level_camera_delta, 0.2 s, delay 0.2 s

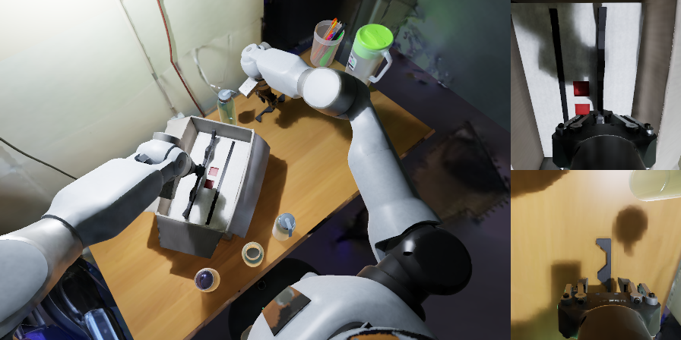R 56 913 679, 17 97 17, -71 0 71, 52. L -183 806 338, 8 95 30, -97 0 25, 10. Camera 963, 0 92 39, 100 0 0

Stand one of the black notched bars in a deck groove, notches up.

R500505505501498498499 L500500500500500500490
